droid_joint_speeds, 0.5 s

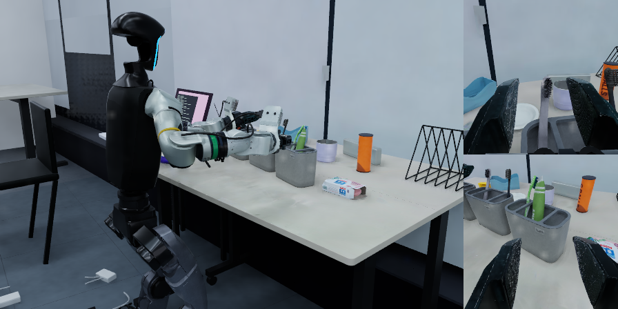R joints 21 -63 -32 -7 63 12 40, 276 -286 174, 88 46 -15, 46 -89 -2, 44. L joints -46 19 -34 21 -29 -10 24, 450 40 180, 96 -21 20, -21 -98 1, 40. Camera -510 -1138 450, 56 78 -27, 81 -59 -1

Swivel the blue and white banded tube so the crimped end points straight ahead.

[0.00, 0.00, 0.00, 0.00, 0.00, 0.00, 0.00, 0.45, 0.17, 0.06, 0.07, -0.35, 0.06, 0.18, 0.05, 0.51]
